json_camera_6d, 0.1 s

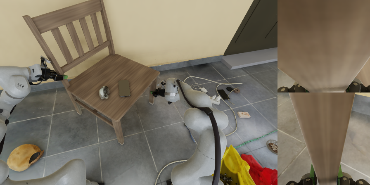R 137 -12 1300, -66 -11 74, 66 -54 51, 33. L -528 -122 951, 52 -10 85, 79 43 -43, 56. Camera 1146, 2 -66 -75
{"right": {"position": [0.137, -0.012, 1.300], "rotation": [-0.343, -0.832, -0.436, 0.663, -0.543, 0.515], "gripper": 0.033}, "left": {"position": [-0.528, -0.122, 0.951], "rotation": [0.327, -0.896, -0.299, 0.791, 0.433, -0.433], "gripper": 0.056}}

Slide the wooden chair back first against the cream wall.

{"right": {"position": [0.113, -0.009, 1.287], "rotation": [-0.343, -0.820, -0.459, 0.637, -0.562, 0.528], "gripper": 0.000}, "left": {"position": [-0.557, -0.136, 0.954], "rotation": [0.323, -0.881, -0.346, 0.795, 0.451, -0.405], "gripper": 0.015}}
